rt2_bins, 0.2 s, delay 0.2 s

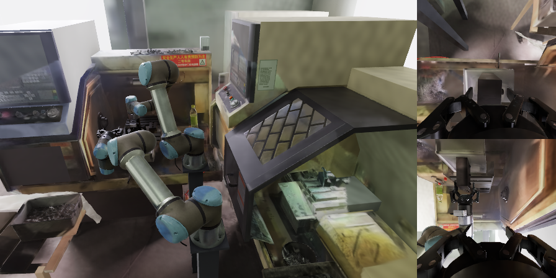R -508 499 514, 1 100 0, -100 1 0, 88. L -391 671 336, 0 0 -100, -100 0 0, 87. Camera -108 -1063 1223, 13 88 -47, 99 -14 0

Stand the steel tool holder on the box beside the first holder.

0 128 128 128 128 128 128 0 128 128 141 128 128 128 0
